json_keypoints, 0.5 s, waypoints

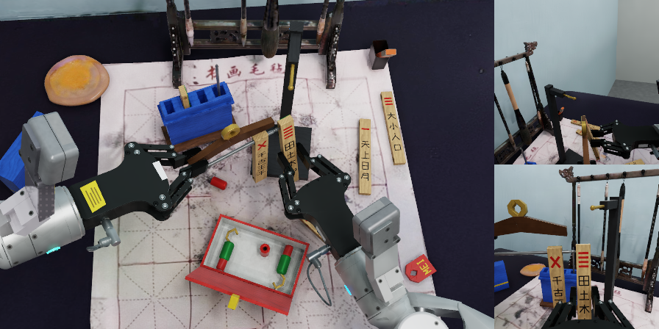R 460 -25 167, 90 44 4, 44 -90 2, 18. L 427 92 244, 44 -87 -23, -90 -45 -1, 8. Camera 164 52 808, 41 -3 -91, -6 -100 0
{"right": {"points": [352.2, -77.1, 162.7, 451.7, -7.6, 167.0, 468.2, -41.4, 167.6]}, "left": {"points": [374.8, 196.9, 271.0, 414.5, 86.2, 243.5, 439.5, 98.6, 243.7]}}

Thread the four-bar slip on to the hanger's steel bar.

{"right": {"points": [341.8, -56.6, 162.2, 445.2, 5.1, 166.4, 454.0, -12.9, 166.7]}, "left": {"points": [374.9, 197.0, 271.1, 418.2, 88.0, 243.6, 436.1, 96.9, 243.7]}}
